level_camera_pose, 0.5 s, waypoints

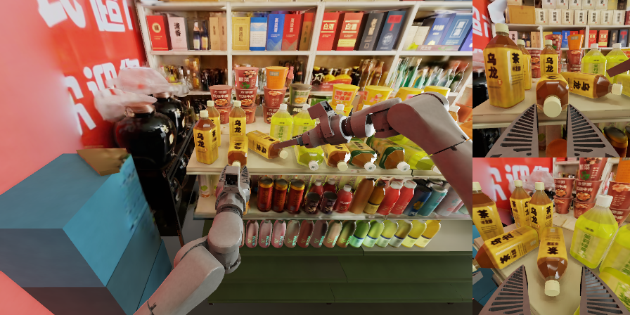R 195 344 666, -51 55 66, 80 0 61, 100. L 0 406 573, 7 11 99, 100 1 -7, 55. Base. Camera 446, 0 53 85, 100 0 0
R549586417449555566580500561100 L500601393507511599600501493055 B500500500

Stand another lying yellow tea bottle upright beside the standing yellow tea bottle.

R549586417449555566580500561101 L500601394507511599600501493056
